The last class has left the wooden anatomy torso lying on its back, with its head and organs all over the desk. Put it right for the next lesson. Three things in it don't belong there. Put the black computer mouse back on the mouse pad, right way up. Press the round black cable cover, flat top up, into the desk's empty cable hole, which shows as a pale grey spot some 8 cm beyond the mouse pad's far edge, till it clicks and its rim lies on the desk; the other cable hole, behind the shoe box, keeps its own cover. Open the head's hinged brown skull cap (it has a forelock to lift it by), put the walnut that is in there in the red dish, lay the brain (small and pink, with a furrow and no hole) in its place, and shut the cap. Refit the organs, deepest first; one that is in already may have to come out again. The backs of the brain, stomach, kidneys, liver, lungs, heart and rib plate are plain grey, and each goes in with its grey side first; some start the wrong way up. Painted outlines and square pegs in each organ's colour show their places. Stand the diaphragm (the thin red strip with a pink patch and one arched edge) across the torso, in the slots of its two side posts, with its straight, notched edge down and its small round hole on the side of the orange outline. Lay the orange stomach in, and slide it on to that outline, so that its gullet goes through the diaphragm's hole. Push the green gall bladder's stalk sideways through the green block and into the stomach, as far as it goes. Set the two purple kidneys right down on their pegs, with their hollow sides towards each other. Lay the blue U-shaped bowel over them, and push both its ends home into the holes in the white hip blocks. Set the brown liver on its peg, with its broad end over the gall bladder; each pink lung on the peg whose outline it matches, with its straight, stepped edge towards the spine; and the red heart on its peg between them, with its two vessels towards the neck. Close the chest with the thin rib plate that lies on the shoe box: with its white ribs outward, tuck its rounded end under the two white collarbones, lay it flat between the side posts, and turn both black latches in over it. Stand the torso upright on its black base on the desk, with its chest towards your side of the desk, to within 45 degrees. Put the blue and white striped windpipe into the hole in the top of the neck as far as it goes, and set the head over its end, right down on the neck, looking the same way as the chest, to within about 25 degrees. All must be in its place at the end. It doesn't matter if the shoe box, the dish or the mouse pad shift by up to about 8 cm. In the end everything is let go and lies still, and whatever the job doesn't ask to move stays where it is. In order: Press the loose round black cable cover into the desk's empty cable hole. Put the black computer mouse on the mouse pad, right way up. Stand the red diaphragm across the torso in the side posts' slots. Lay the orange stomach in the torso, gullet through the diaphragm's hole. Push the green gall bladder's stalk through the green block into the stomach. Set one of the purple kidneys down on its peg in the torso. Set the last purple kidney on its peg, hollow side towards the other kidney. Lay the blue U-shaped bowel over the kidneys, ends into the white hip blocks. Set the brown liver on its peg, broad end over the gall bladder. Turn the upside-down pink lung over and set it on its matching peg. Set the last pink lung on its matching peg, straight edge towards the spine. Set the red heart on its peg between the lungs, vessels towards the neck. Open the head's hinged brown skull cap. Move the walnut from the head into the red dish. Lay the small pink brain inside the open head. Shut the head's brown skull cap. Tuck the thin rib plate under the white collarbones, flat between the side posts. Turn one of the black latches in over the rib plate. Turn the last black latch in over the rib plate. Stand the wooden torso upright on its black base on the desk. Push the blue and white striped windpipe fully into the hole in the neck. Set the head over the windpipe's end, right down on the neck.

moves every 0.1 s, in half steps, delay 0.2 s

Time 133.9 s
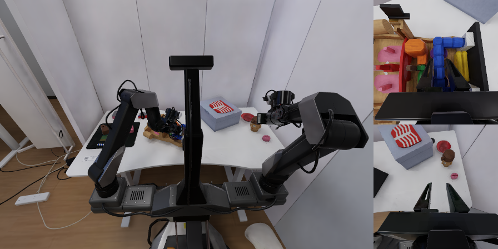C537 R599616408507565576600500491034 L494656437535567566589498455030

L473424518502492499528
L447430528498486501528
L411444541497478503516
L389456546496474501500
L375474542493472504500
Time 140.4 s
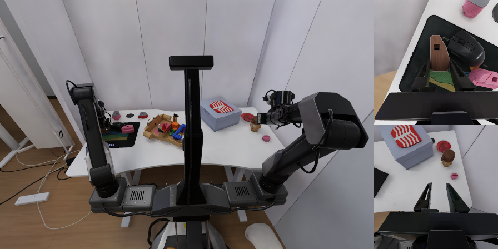C537 R599616408507565576600500491034 L373658444471581551586499550042

L606416512496528498490
L613424511497528500490
L620440504497530500490
L626450502498532501490
L628460498500534503490
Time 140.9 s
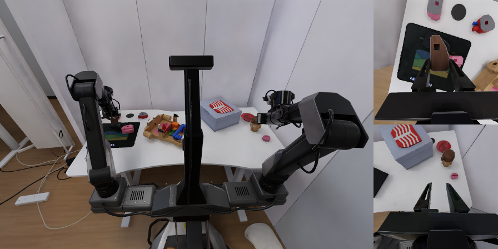C537 R599616408507565576600500491034 L394641446483585550594499534042

L629468493498536501490
L631476489501536502490
L630480488504536502490
L627486485504536502490
L623490483506534500490
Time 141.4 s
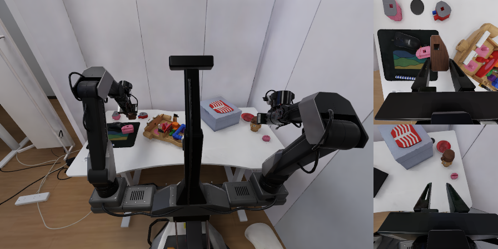C537 R599616408507565576600500491034 L424634445497586551600499507042

L618496480506534500490
L614500478506532500490
L614504475508532501490
L615508471510532499490
L607514468509530498490
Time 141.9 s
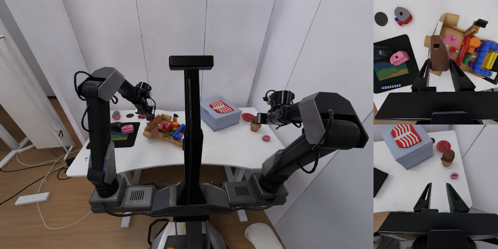C537 R599616408507565576600500491034 L452634441511583554598499481042

L597518468509528498490
L573522474507522499490
L555524478504516499490
L532526485503510500490
L519528489503506500490
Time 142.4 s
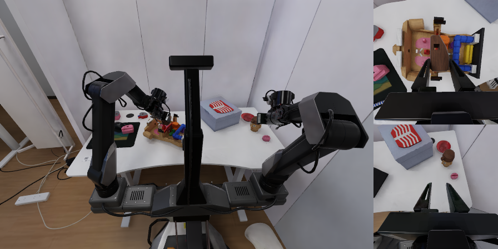C537 R599616408507565576600500491034 L475636435525579556592499460042

L506526495
L500522497
L497514500
L497512500
L498506501
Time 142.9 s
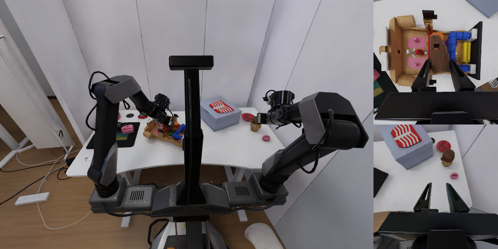C537 R599616408507565576600500491034 L479642433528578556590499457042

hold
hold
hold
hold
hold
hold
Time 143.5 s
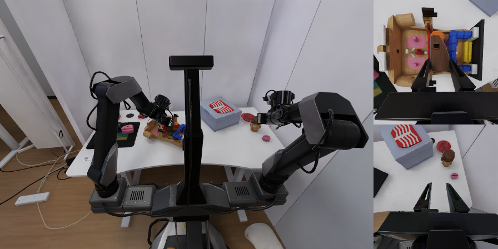C537 R599616408507565576600500491034 L479643433528578556590499457042

hold
L497502500
L494504500500498500490
L494506500
L494504500
L496504501
L496502501
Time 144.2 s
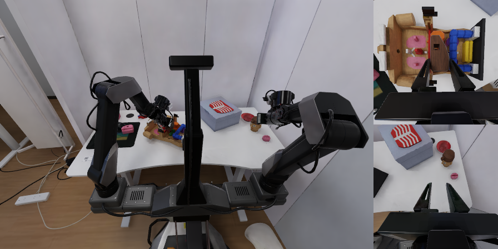C537 R599616408507565576600500491034 L478643432527578557590499457042

hold
hold
hold
hold
hold
hold
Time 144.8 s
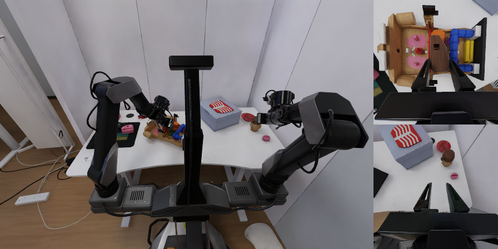C537 R599616408507565576600500491034 L478644432527578557590499457042

hold
L500502500
L503506500
L502508499
L502510499
L502510499
L502510499
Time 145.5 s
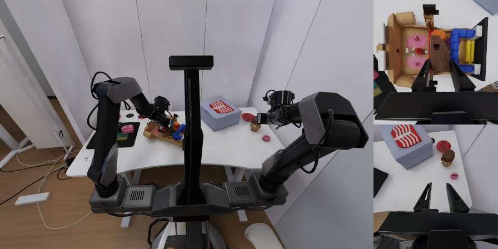C537 R599616408507565576600500491034 L478645433527578557591499458042

L502512499
L502516499
L500516500
L499518498
L499518498
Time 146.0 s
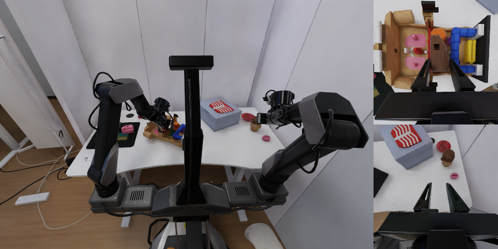C537 R599616408507565576600500491034 L478647433527577557591499457042

L499516498
L499516498
L500516500
L500516500
L500510500
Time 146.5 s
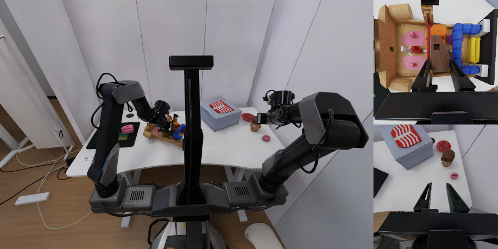C537 R599616408507565576600500491034 L478650433527578557591499458042

L499504498
hold
hold
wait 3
R488488532508504506500 L499502498500502500514
R477476562515508514500 L500502500500502500508
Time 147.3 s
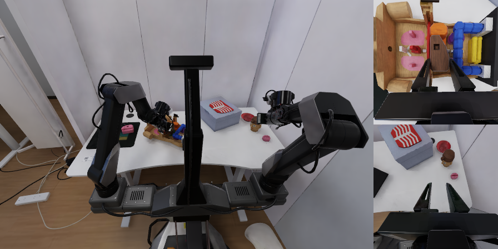C537 R599616408507565576600500491034 L478652433527577557591499458042

R453472586520506520500 L499478498
R441468597524506524500 L500452500
R421468595526504530500 L502430509503498497500
R413470589526504530500 L506418519506498495500
R398474575525502534500 L491430548508494493512
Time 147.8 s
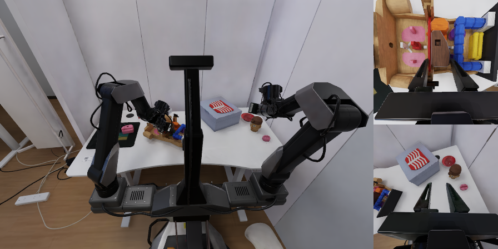C537 R591609425504552585597519484034 L477649431526580554591500457050

R392476565523502538500 L475446575509490492512
R383480551523500541500 L449464597510484494507
R378480543522500544500 L435480605509480495500
R372486527518498548500 L423492604509480495500
R370486515516496549500 L418500601509482495500
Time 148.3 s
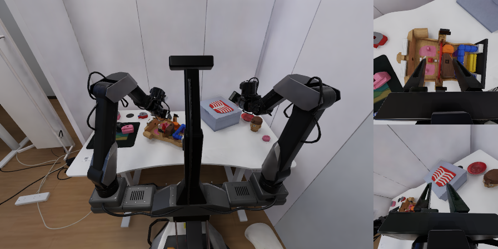C537 R567602442496531595583554486034 L471636446525575561593497464061

R370488499515496551500 L408504596509480495500
R369492490513496552500 L403504593510480496500
R371496474510494555500 L396508585510482499500
R372500463508492554500 L394510579510484499500
R386502454505492551500 L389514570509484498500
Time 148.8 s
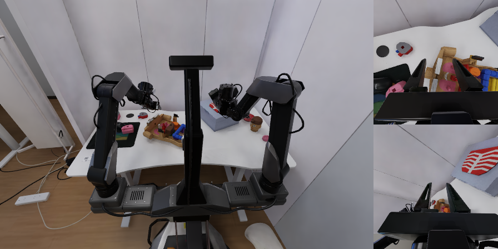C537 R537598443486513598549587496034 L451636468518569570598496479061

R396504450504492550500 L386516564510482499500
R421506455502494538500 L380518557510482499500
R437508462499494530500 L380520551510486499500
R457504471498496523500 L376522544510484502500
R465502475500496518500 L374524538510484502500
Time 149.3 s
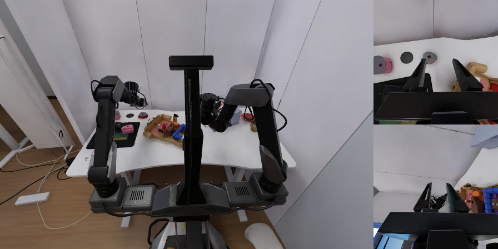C537 R514599433479502598510600500034 L426638483510563577599495491061

R481500485501498510500 L375526530510486502500
R491502492 L371528525508486503500
L373532515508486503500
L376534510508486503500
L396536503507488502500
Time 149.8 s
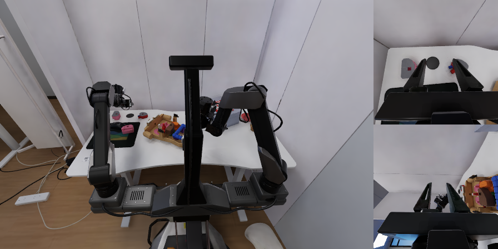C537 R509599429477500597500600500034 L397643491500557582600497502061

L413534501505490503500
L438530499504494502500
L453526498504496502500
L469524498
L482522500
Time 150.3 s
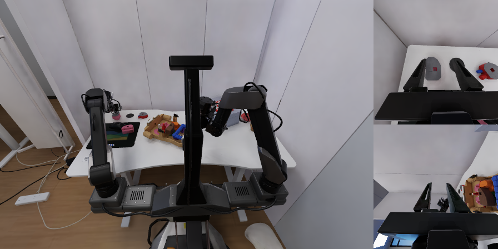C537 R509599429477500597500600500034 L376651491492553584599498511061

L491516502
L497512503
L500508506
L501506504
L501502504
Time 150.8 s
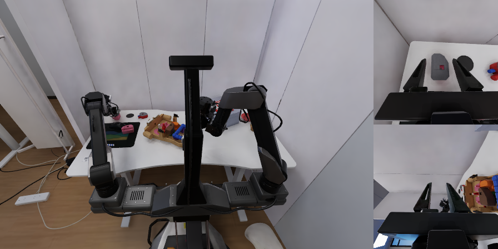C537 R509599429477500597499600500034 L372656490491553585599498512061

L501496504
L501494504
L501494504
L501494504
L501494504
L501496502
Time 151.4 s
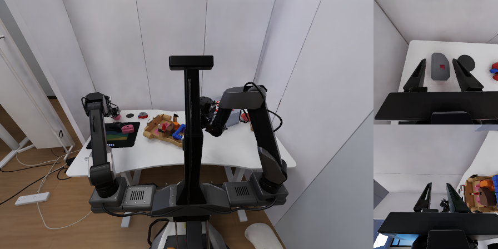C537 R509599429477500597499600500034 L372657490491552585599499512061

hold
hold
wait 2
L504516502501502502500
L507530502501504502500
L506540498
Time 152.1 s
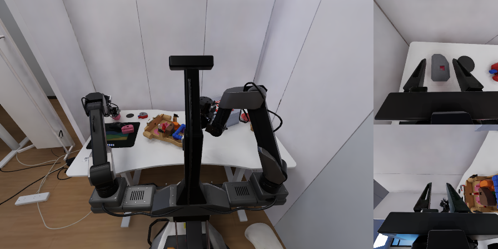C537 R509599429477500597499600500034 L372656491491551585599499511061

L505544493
L505532496
L504524499
L503518500
L503516500
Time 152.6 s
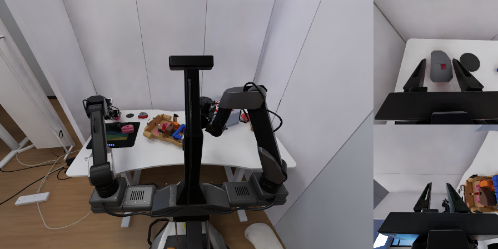C537 R509599429477500597499600500034 L372662491491551586599500510061

L504510499
L503504500
L504502502500500500473
L504502502500500500473
L503502500500500500485
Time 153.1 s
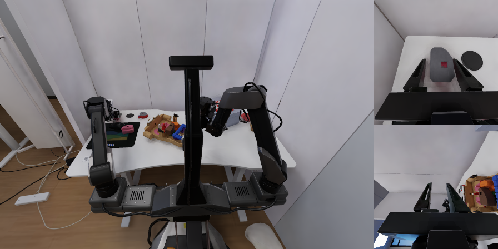C537 R509599429477500597499600500034 L372664491492551586599500510055

L503502500499500498489
L503500500500500500489
L503502500500500500489
hold
hold
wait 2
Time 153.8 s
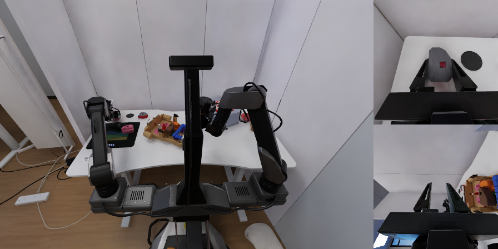C537 R509599429477500597499600500034 L373664491492551586600500510046

R496500511500498500518 L502478499
R494500521500498500518 L502454499
R497502518502500499510 L529440506504504489490
R499504508 L555426518513506481490
L586426520515508474490
L604432516515510468490
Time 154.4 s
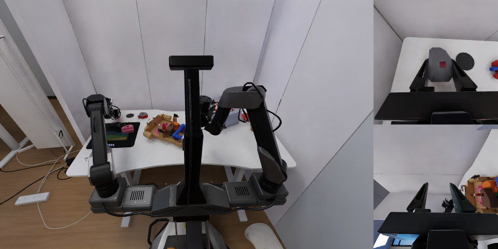C537 R508599431477499597499600500051 L376659491495552586599494509046

L613432511514512467490
L612434506511514467490
L612434501511514467490
L612434498509514465490
L614436488507516465490
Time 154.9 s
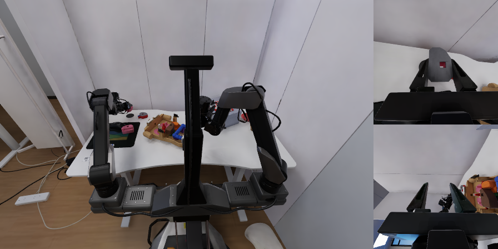C537 R508599431477499597499600500051 L401646493517542589593464500046

L613436484505516466490
L612436479502518466490
L612436474502520466490
L610438468501518465490
L608440462500520466490
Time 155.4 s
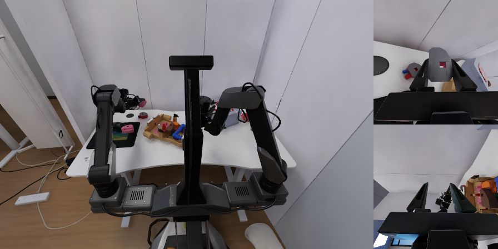C537 R508599431477499597499600501051 L428634490540531586576436488046

L608442456497522469490
L605440453495522467490
L603440448494522468490
L602442443492524470490
L599444437489524469490
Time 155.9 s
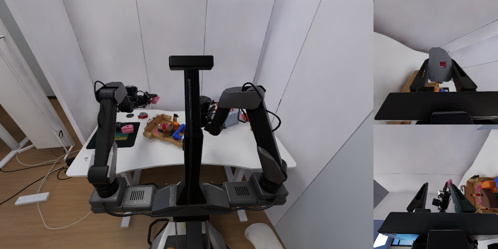C537 R508599432477499597499600501051 L454623480562520576549415482046

L598444436491524471490
L596446430489526472490
L594446429488528474490
L590448427486526475490
L589448425485526476490
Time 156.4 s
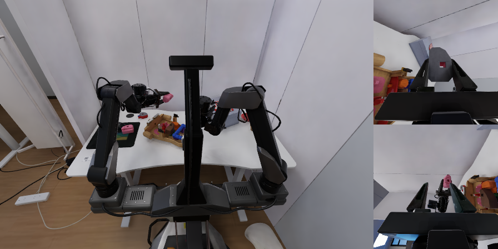C537 R508599432477499597499600501051 L478612465580510559522403487046

L581456435489524481490
L570462447491520484490
L555474463492514488490
L547484475493510492490
L536488487497506497490
